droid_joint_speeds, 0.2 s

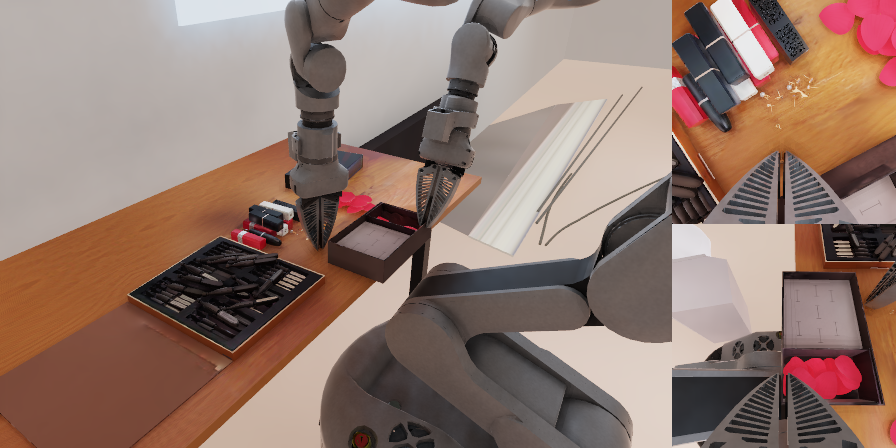R joints -3 -48 -98 -123 60 -55 18, 393 23 49, 2 42 -91, 100 -4 1, 6. L joints -15 16 131 -59 -121 63 1, 559 157 16, 2 -1 -100, -52 -85 0, 4. Camera 91 844 516, 46 -74 -49, -85 -53 0

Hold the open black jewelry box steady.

[0.00, 0.00, 0.00, 0.00, 0.00, 0.00, 0.00, 1.00, -0.09, -0.03, 0.13, -0.04, -0.08, -0.06, -0.04, 0.99]
